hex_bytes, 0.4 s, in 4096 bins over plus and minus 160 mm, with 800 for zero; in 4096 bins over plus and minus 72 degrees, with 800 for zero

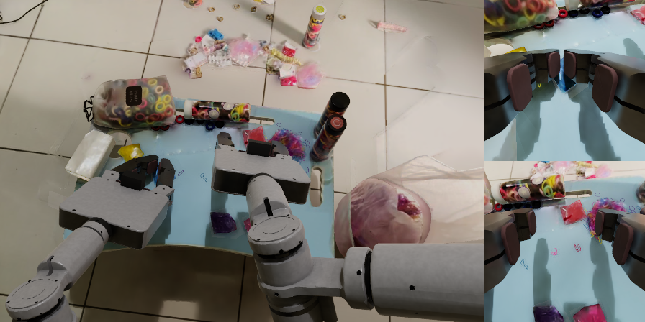R 60 813 368, -1 79 61, 98 11 -14, 101. L -139 863 337, 21 69 69, 96 0 -29, 19. Base. Camera 884, 5 93 37, 100 -5 0

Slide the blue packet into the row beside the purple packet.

8B289296B88C8B564400172B8E871C80C7F67F8CF4800800800
